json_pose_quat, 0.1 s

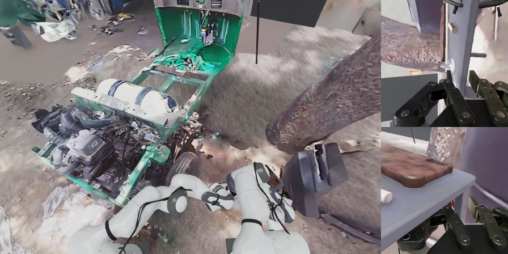R 406 -694 152, 86 -48 -18, -46 -88 12, 35. L 432 -426 208, 50 -86 -14, -7 12 -99, 35. Camera -40 -45 1427, 64 0 -76, -3 -100 -3
{"right": {"position": [0.406, -0.694, 0.152], "rotation": [0.198, 0.753, -0.147, 0.610], "gripper": 0.035}, "left": {"position": [0.432, -0.426, 0.208], "rotation": [0.170, -0.197, 0.729, -0.633], "gripper": 0.035}}

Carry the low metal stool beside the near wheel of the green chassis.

{"right": {"position": [0.404, -0.694, 0.152], "rotation": [0.195, 0.754, -0.144, 0.611]}, "left": {"position": [0.430, -0.427, 0.207], "rotation": [0.167, -0.193, 0.730, -0.634]}}
